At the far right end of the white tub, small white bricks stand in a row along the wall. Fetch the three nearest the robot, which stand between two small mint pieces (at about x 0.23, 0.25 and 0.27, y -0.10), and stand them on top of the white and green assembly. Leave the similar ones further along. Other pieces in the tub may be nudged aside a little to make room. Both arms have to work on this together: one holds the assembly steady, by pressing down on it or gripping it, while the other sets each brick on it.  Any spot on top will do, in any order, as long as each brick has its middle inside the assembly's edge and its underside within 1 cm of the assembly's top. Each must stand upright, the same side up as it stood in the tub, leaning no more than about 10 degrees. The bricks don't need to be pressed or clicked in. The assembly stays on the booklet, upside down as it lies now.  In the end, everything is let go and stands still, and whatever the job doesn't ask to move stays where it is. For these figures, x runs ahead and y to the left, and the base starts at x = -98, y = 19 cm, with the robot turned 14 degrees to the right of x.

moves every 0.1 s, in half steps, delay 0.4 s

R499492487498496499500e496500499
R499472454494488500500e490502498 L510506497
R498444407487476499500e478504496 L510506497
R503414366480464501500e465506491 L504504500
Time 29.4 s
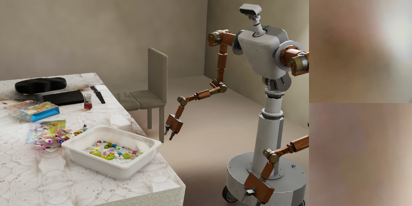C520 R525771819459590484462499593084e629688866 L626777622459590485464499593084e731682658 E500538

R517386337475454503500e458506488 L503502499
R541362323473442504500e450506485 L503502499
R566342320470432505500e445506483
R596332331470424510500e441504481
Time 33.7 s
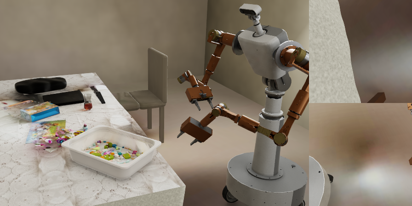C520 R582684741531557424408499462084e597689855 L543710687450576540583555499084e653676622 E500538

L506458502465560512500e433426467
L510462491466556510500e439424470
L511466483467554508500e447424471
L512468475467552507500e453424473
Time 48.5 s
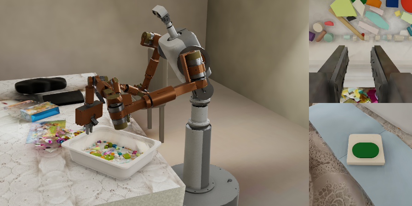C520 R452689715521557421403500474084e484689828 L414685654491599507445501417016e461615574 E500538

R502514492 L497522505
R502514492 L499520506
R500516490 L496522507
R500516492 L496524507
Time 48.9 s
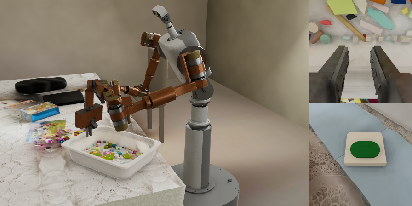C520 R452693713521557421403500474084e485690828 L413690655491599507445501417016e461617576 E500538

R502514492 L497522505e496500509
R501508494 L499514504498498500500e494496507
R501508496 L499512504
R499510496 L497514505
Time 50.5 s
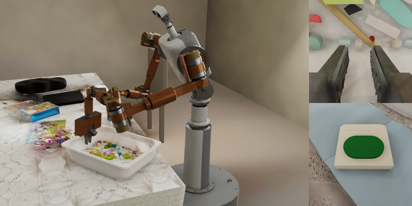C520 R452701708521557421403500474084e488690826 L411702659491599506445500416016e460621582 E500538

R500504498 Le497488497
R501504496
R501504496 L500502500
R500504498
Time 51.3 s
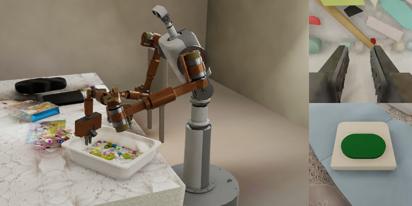C520 R452703707521557421403500474084e488690825 L411703659491599506445500416016e459621582 E500538

R500504498
hold
hold
hold
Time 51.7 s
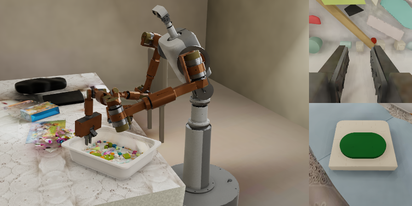C520 R452704706521557421403500474084e489690825 L411703659491599506445500416016e459621582 E500538

hold
R499504496 L500506500
R500508492 L498512500
R502508492 L498512500
R499506494 L500510500
R499506494 L500510502
R501506494 L498508501
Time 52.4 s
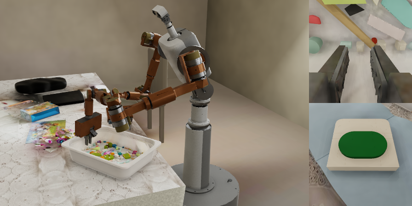C520 R453705706521557421403500474084e489690825 L411704659491599506445500416016e459621582 E500538

R501506494 L498508500
R501506496 L500508500
R501504496 L500506502
R500504498 L500506502
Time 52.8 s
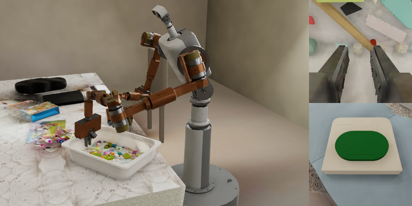C520 R453707704521557421403500474084e489690824 L410706659491599506445500416016e459622582 E500538

R500504498 L500506500
R500504498 L500504500e497492497
R500504498 L500504500e496490499
R500504498 L500504498
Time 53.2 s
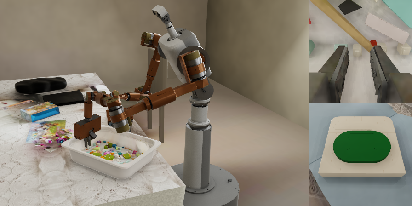C520 R453708704521557421403500474084e489690823 L410707659491599506445500416016e459622583 E500538

R500504498 L500506500
R500504498 L500506500
R500504498 L502504500
L502504500
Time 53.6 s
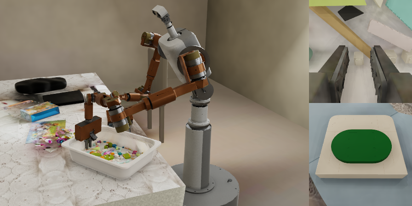C520 R453709703521557421403500474084e490690823 L410709659491599506445500417016e459622583 E500538

R500502500 L500506500
L500504500
R500502500500502500473 L500504500
R500502500500502500473 L500504500
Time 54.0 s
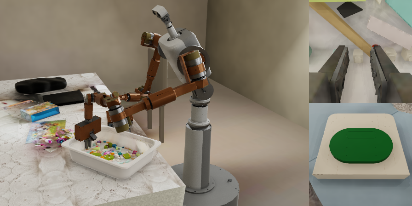C520 R453709703521557421403500474084e490690823 L410709659491599506445500417016e459622583 E500538

R500500500500500500492
R500500500500500500494
R500502500500500500494 L500502500500500500492
R502500499498500500494 L500502500500500500492
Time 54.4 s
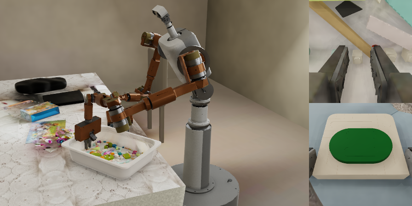C520 R453709702520557420403500475064e490690823 L410709659491599506445500416016e459622583 E500538

R500500500500500500504
hold
hold
hold
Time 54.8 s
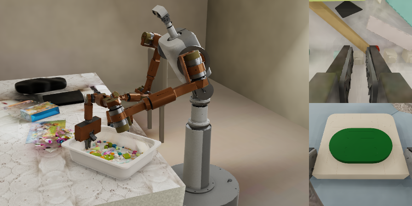C520 R453709702520557420403499475063e490690823 L410710659491599506445500416008e459622583 E500538

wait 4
L500492500
L502484500
L504478499
L505474497
L503472497
L503478497
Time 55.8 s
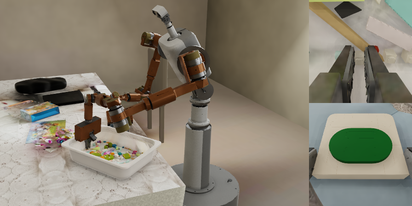C520 R453709702520557420403500475063e490691823 L410709659491599506445500416007e459622583 E500538

L500490498
hold
hold
hold
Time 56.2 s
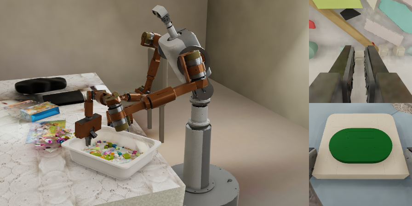C520 R453709702520557420403500475063e490691823 L411704658491599505445500416007e459620582 E500538

L517480525502504499500e494494507
L560426582505516497500e481474526
L609374627504528499500e466452549
L639354624502536500500e463440561
L634372586497534503500e468442556
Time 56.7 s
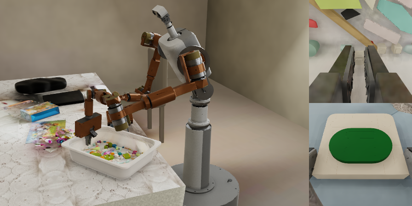C520 R453709702520557420403500475063e490691823 L412703658491599505445500416006e458618582 E500538

L587420541497524503500e480460538
L532470514500510502500e492484515
L503496503
hold
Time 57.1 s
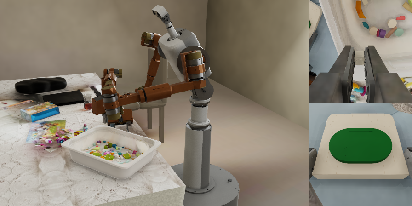C520 R453709702520557420403500475063e490691823 L436677681494599509429502430006e453609591 E500538

hold
hold
L511540523498510500500e499522522
L542626574498532500500e500570570
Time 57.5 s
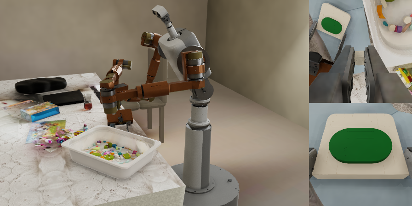C520 R453709702520557420403500475063e490691823 L444669685493599509424501435006e450606596 E500538

L579682607500548498500e509604601
L580646587500540498500e515586584
L540562538500518500500e510538537
L508510508
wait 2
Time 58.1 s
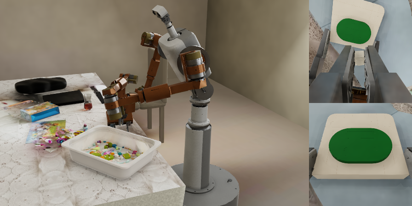C520 R453709702520557420403500475063e490691823 L454696700495599510411500455006e451618608 E500538

hold
L495510495
L490518489
L490518489
L494512492
L497510497
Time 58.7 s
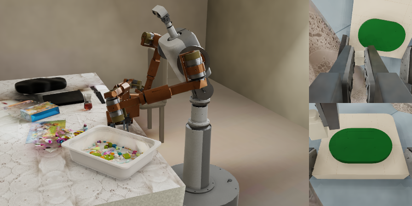C520 R453709702520557420403500475063e490691823 L457701703496599510408500460006e452622612 E500538

L500512500
L502510500
L502508500
L500506500
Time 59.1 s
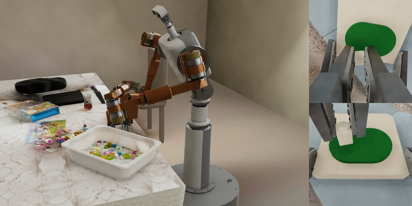C520 R453709702520557420403500475063e490691823 L455703702495599510408500460006e453623611 E500538

L500506500
hold
hold
L500500500500500500508
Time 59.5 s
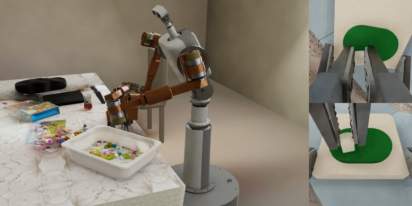C520 R453709702520557420403500475063e490691823 L455705702495599510408500460006e453624610 E500538

L500500500500500500508
hold
hold
hold
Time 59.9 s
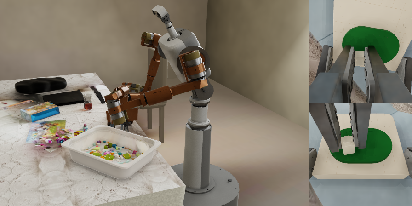C520 R453709702520557420403500475063e490691823 L455706702495599510408500460009e453625610 E500538

hold
L500492500
L500484500
L500478500
L500472500
L498472500e490474500
L498480500
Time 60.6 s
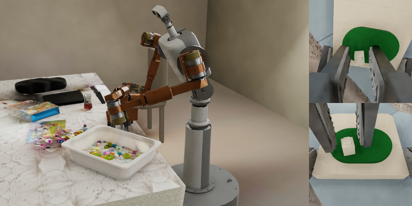C520 R452709702520557420403500475063e490691823 L455706702496599510409500460014e453624610 E500538

L498492500
hold
hold
hold
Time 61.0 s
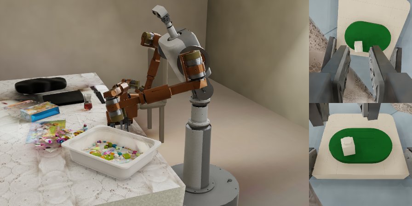C520 R452709702520557420403500475063e490691823 L455700702495599510409500460014e452621610 E500538

L473446467500480500500e495470468
L433344402500450500500e492416405
L429324391500448502500e496404396
L465414447501476502500e502452449
L494484490
